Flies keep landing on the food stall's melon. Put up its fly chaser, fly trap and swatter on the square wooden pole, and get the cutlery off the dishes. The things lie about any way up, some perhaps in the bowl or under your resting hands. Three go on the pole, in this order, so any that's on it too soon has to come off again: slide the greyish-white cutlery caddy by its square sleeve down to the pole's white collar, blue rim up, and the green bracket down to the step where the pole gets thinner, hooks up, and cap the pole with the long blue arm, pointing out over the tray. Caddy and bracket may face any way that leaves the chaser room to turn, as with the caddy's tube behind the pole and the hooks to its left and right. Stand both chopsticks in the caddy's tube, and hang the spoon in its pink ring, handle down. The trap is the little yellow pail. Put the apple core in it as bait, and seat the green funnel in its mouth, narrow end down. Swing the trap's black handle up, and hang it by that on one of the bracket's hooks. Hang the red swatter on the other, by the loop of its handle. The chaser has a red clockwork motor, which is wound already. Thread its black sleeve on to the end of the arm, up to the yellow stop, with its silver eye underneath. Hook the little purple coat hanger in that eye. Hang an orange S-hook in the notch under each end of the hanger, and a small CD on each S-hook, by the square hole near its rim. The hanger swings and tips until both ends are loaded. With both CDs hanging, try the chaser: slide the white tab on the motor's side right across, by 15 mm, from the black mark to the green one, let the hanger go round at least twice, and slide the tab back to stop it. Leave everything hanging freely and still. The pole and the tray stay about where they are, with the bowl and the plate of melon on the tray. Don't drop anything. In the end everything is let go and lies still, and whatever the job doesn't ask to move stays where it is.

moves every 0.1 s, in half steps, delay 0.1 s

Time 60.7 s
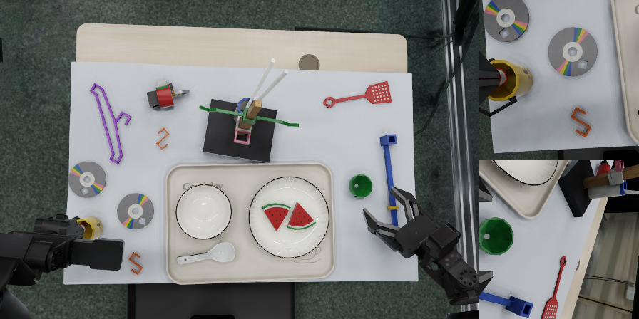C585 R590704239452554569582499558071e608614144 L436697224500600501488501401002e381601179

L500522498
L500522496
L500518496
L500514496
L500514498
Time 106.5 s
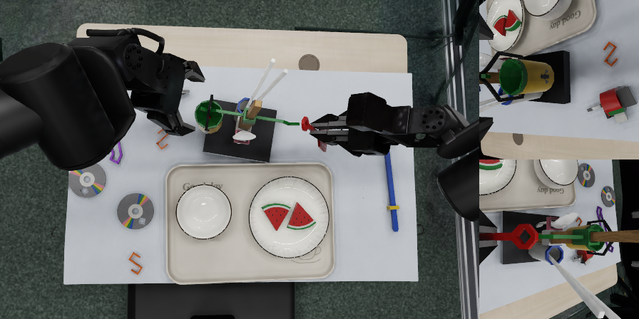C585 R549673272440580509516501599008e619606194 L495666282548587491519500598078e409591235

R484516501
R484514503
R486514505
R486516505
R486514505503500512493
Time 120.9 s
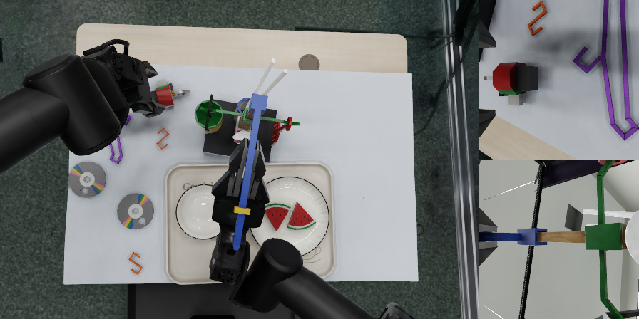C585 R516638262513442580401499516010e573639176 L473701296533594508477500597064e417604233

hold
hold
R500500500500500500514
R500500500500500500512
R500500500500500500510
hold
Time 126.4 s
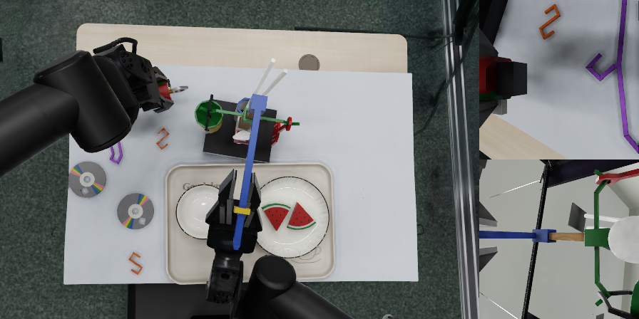C585 R514645251511439578401504517021e572639173 L478700294535593507473503596044e419604233

R515494491523514456500 L504468419481470483490
R521494490526514450500 L507462411476466480490
R521494486528516448500 L509458407474466478490
R523498486528516448500e529492482 L505458409470466478490
R521498486528516448500e528492478 L505458411468466480490
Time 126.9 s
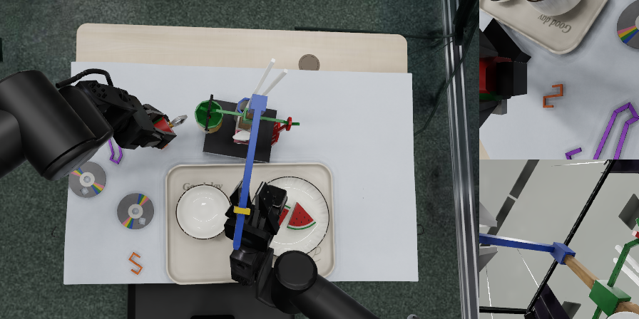C585 R517643247488422561414539534021e579637172 L479691273549587500449529581044e405606223

R527504488528518448500 L504458419469466482490
R523506484528516448500 L504458421469468482490
R523508484528516448500 L502460426467468484490
R523510482528516448500 L502462428465470485490
R523512484528516448500 L505462431463470485490
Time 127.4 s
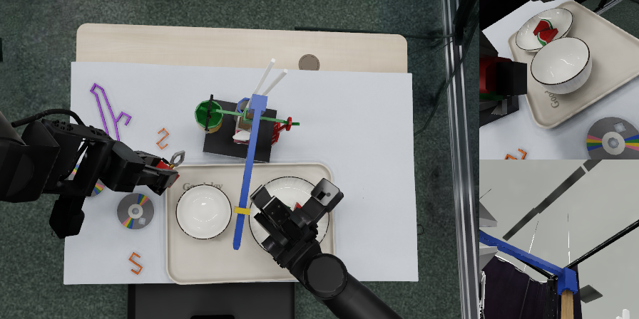C585 R521644242456421543447562558021e589634168 L481679252564576492436559549044e394607210

R525516482528516448500e534480475 L505462433461470485490
R527518482530516446500e534480473 L505462435459470487490
R529522482528516448500 L505462437457470489490
R529526480528516448500 L508460441455470489490
R528528478528516448500 L508462441453470490490
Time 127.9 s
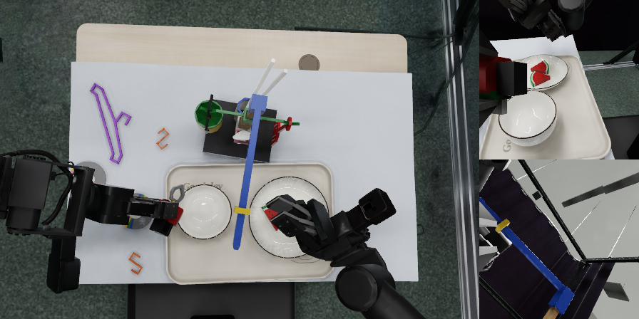C585 R526649237426441533489559580021e598628163 L483667236577563486437578504044e386604199

R532532477528514448500 L510464443451470492490
R532534477528514448500 L512464445449472492490
R536540475526516448500 L516464451447472494490
R538542471526514450500 L517466455446472496490
R544550467524514452500e518476469 L521466458446472496490
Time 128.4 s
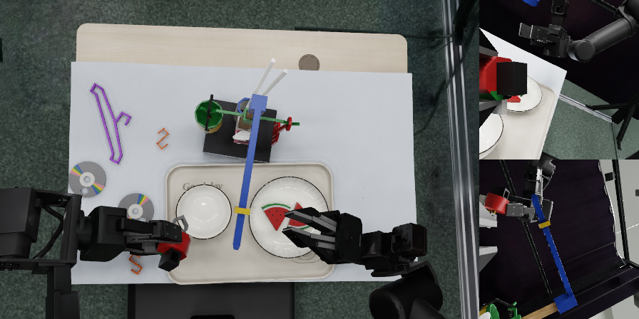C585 R533658231409474533524531592021e607621159 L487655224586549483450572451044e381598191

R548554466524514452500e511478465 L523468464446472498490
R550552466519512462500 L530470470446472498490
R552546468514510471500 L532474473446472500490
R540538473509506481500 L542480479444474500490
R530526478503502492500 L551484486446476500490
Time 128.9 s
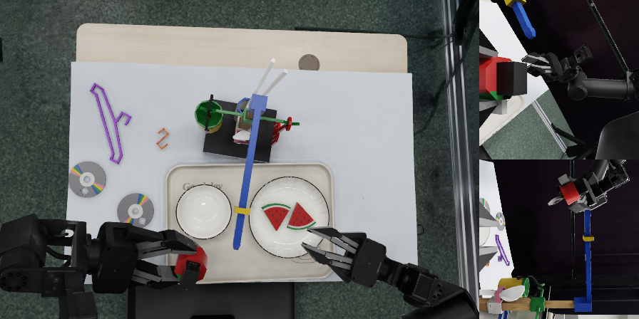C585 R544671223408499539539503592021e610616152 L494646219591540486471537412044e378594187

R515512489 L556492492456482499490
R504504498 L554500494464486499490
L544504499474492498490
L536506499484496497490
L518506501492498499490
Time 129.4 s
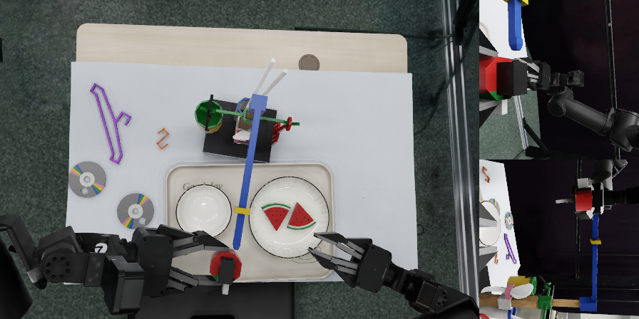C585 R547673221408501540540501592021e609616151 L506645218593535486484505401044e382602188

L506504498
hold
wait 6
L503498508
L503498518500502496490
L504496524
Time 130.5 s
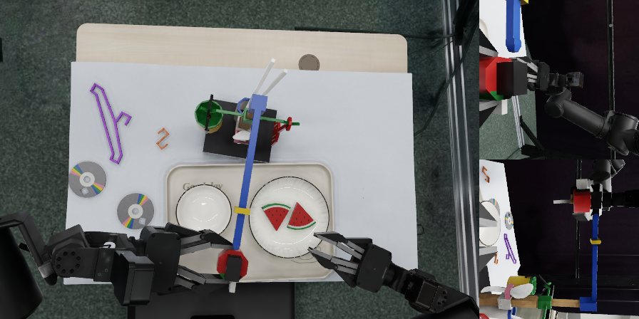C585 R547673221408501540540501592021e609616151 L508646219593533485484502401044e384605188

L504498524
L504498520
L502498520
L502498524
L502500530
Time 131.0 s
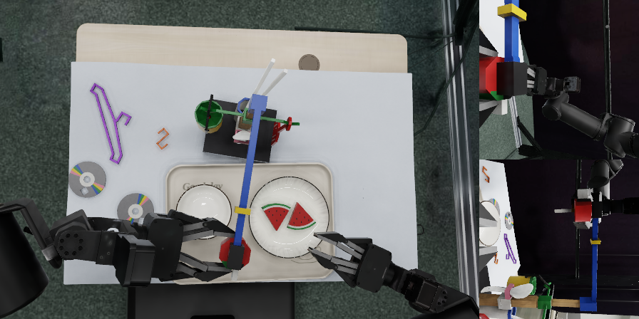C585 R547673221408501540540501592021e609616151 L509646223593532484483502402044e386607190

L504498532
L504498532
L502500522
L501500518
L501498518
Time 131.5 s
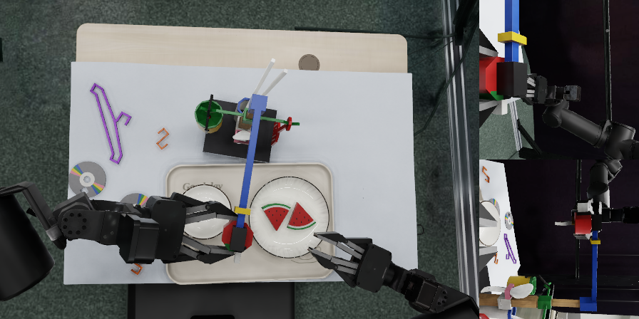C585 R547673221408501540540501592021e609616151 L510646229593532485483502401044e388609193

L502500520
L501500516
L501500514
L499500516
L501496516
